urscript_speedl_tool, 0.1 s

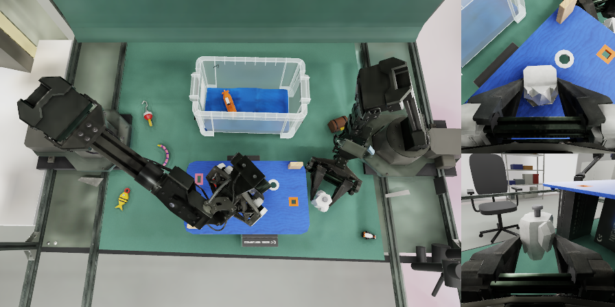R 236 793 113, -49 -10 -87, -87 0 49, 41. L 44 705 144, 51 72 46, 68 -1 -74, 42. Camera 873, -1 95 30, 100 1 0

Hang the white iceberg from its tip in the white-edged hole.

speedl(in_tool([0.000, 0.000, 0.000, 0.00, 0.00, 0.00]), a=5) # right
rq_move(255) # right
speedl(in_tool([0.002, 0.025, 0.010, -0.05, 0.03, 0.08]), a=5) # left
rq_move(255) # left
